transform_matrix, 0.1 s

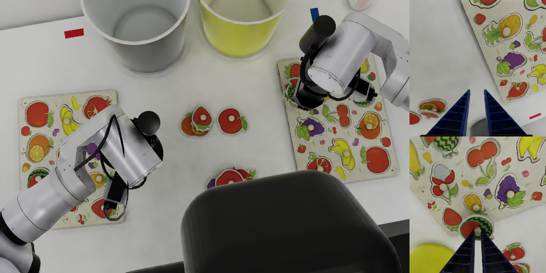R 384 -234 64, 7 -1 -100, -88 47 -6, 12. L 336 139 63, 16 7 -99, 47 87 14, 25. Camera 104 31 1112, 21 -4 -98, -20 -98 0
right matrix: -0.469 -0.881 0.067 0.384 -0.883 0.470 -0.010 -0.234 -0.022 -0.063 -0.998 0.064; gripper: 0.012
left matrix: -0.871 0.466 0.155 0.336 0.481 0.874 0.075 0.139 -0.100 0.140 -0.985 0.063; gripper: 0.025

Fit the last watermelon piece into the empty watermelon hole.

right matrix: -0.507 -0.858 0.074 0.380 -0.861 0.507 -0.022 -0.262 -0.019 -0.075 -0.997 0.065; gripper: 0.000
left matrix: -0.826 0.540 0.160 0.340 0.553 0.831 0.054 0.106 -0.104 0.133 -0.986 0.064
